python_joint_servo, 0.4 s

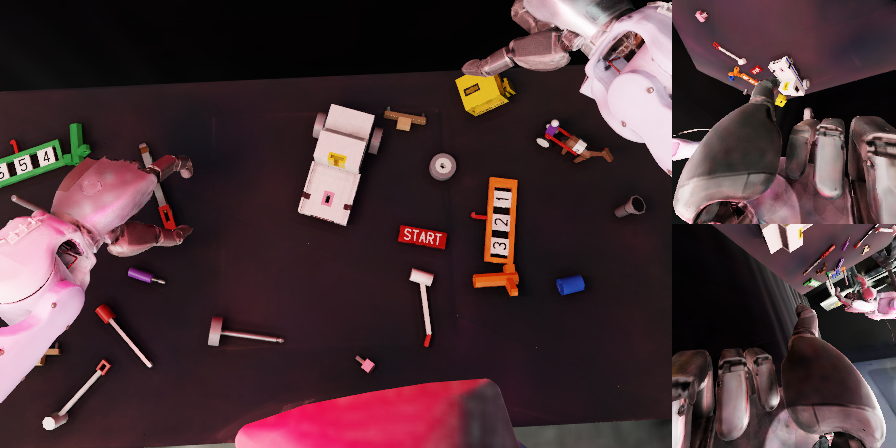R joints 117 -55 -29 86 -64 -4 2, 588 -186 320, 27 53 -80, -96 11 -26, 94, tips -65 -36 198, -66 -149 200, -28 -75 101, -8 -76 93, 11 -84 84. L joints 118 -73 -41 110 -85 -5 -2, 443 205 210, 9 -37 -92, 99 -9 14, 61, tips -55 61 198, -55 135 198, -28 79 96, -7 80 91, 12 87 82. Camera 240 24 946, 20 -2 -98, -11 -99 0
right.servo_j([2.035, -0.968, -0.498, 1.501, -1.113, -0.075, 0.027])
right.gripper.move(0.094)
right.move_thumb(-0.065, -0.036, 0.198)
right.move_index(-0.066, -0.149, 0.200)
right.move_middle(-0.028, -0.075, 0.101)
right.move_ring(-0.008, -0.076, 0.093)
right.move_little(0.011, -0.084, 0.084)
left.servo_j([2.054, -1.270, -0.711, 1.926, -1.483, -0.082, -0.042])
left.gripper.move(0.061)
left.move_thumb(-0.055, 0.061, 0.198)
left.move_index(-0.055, 0.135, 0.198)
left.move_middle(-0.028, 0.079, 0.096)
left.move_ring(-0.007, 0.080, 0.091)
left.move_little(0.012, 0.087, 0.082)

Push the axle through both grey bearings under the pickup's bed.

left.servo_j([2.044, -1.307, -0.737, 1.973, -1.544, -0.081, -0.057])
left.gripper.move(0.060)
